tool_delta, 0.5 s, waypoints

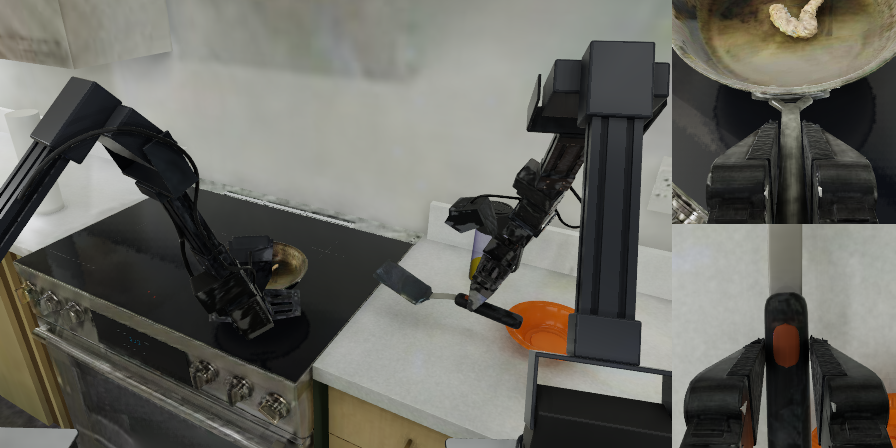R 246 542 738, -33 93 18, 53 2 85, 25. L -142 551 749, -13 48 87, 99 2 13, 14. Camera 639, 0 46 89, 100 0 0

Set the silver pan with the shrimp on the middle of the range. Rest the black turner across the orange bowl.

R391568454499500499475 L584430659500500499486
